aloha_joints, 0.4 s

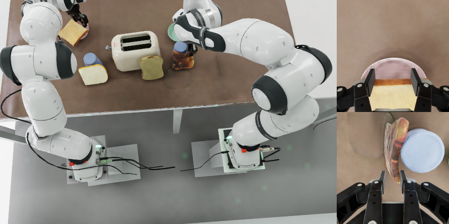R joints 13 -3 14 -127 6 116 -70, 411 -162 108, -18 1 -98, 98 9 -18, 28. L joints -24 26 22 -98 -10 122 44, 660 398 50, -1 0 -100, -63 -78 1, 60. Camera -178 -26 1145, 27 -1 -96, -7 -100 -1
[-0.421, 0.449, 0.385, -1.707, -0.183, 2.126, 0.766, 0.69, 0.234, -0.054, 0.236, -2.219, 0.111, 2.029, -1.226, 0.32]

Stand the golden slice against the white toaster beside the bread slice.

[-0.419, 0.419, 0.379, -1.749, -0.175, 2.153, 0.773, 0.69, 0.230, -0.093, 0.235, -2.199, 0.092, 1.970, -1.222, 0.32]
